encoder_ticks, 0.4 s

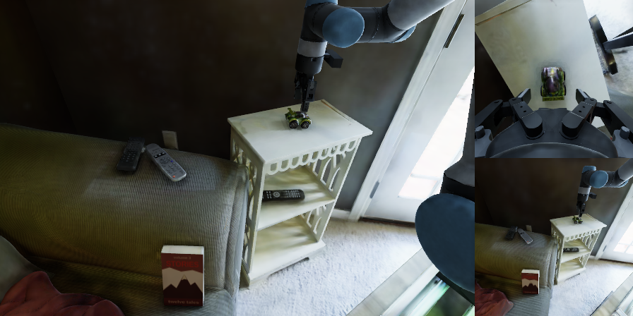R joints -202 -65 104 -129 -90 98, 593 -101 78, 0 0 -100, -86 51 -1, 85. Camera 71 501 441, 65 -45 -61, -55 -84 4
-256,1307,3230,579,1024,3168,85

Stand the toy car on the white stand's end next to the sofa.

-258,1321,3234,566,1025,3161,85
